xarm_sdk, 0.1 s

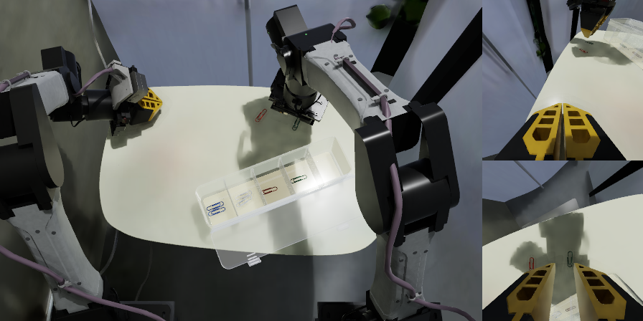R 385 -94 36, 8 -1 -100, -41 -91 -2, 25. L 408 175 22, 23 -87 -43, -97 -26 1, 0. Camera 1 -2 853, 33 1 -94, 0 -100 -1
right.set_servo_cartesian([385.3, -94.0, 36.0, -178.8, -4.4, -24.4])
right.set_gripper_position(223)
left.set_servo_cartesian([408.0, 175.5, 22.2, 178.7, -64.5, -74.0])
left.set_gripper_position(0)

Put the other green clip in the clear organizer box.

right.set_servo_cartesian([373.3, -98.7, 7.4, -180.9, -2.3, -24.3])
right.set_gripper_position(226)
left.set_servo_cartesian([407.9, 175.6, 22.2, 178.7, -64.6, -73.9])
